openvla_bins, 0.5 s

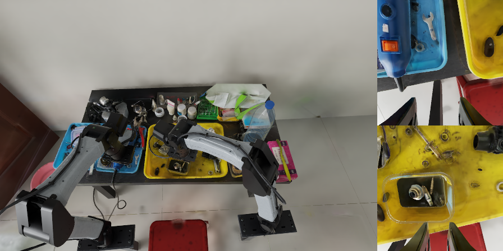R -16 124 863, 5 39 92, 97 22 -14, 19. L -248 133 845, 5 43 90, 98 15 -13, 38. Camera 925, -3 -55 -84

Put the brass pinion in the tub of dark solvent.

137 130 121 129 127 128 48 128 128 128 128 128 128 99
